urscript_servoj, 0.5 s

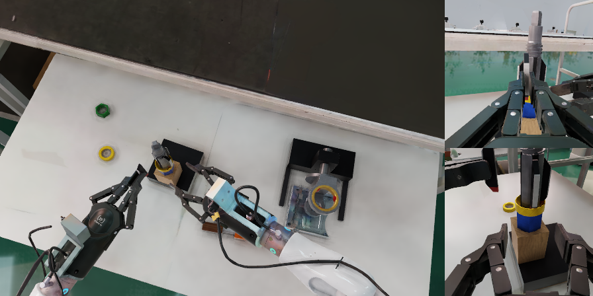R joints 51 -63 -65 71 -31 -22 -27, 436 142 135, 41 87 -27, 91 -42 1, 56. L joints -15 54 54 -39 -38 86 82, 406 225 186, 91 -40 14, -41 -91 6, 6. Camera 232 5 931, 34 7 -94, 20 -98 0
servoj([0.8896, -1.1025, -1.1419, 1.2380, -0.5451, -0.3833, -0.4728]) # right
rq_move(106) # right
servoj([-0.2602, 0.9501, 0.9444, -0.6727, -0.6570, 1.4940, 1.4250]) # left
rq_move(239) # left

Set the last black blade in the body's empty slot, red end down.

rq_move(105) # right
servoj([-0.2063, 1.1357, 0.7880, -0.6979, -0.6101, 1.4464, 1.6163]) # left
rq_move(255) # left
